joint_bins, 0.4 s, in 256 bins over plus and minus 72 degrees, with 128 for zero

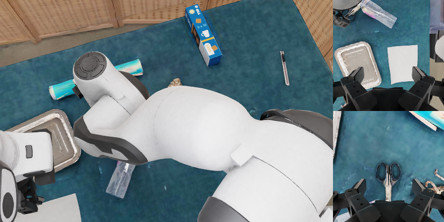R joints 30 26 4 -116 -3 142 -42, 504 82 76, 0 0 -100, 53 -85 0, 83. L joints -1 -41 0 -153 0 111 46, 325 243 303, -2 -1 -100, -100 3 2, 85. Camera 169 3 995, 33 -8 -94, -23 -97 0

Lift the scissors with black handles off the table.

128 133 128 128 127 133 128 234 128 128 128 128 128 128 128 255
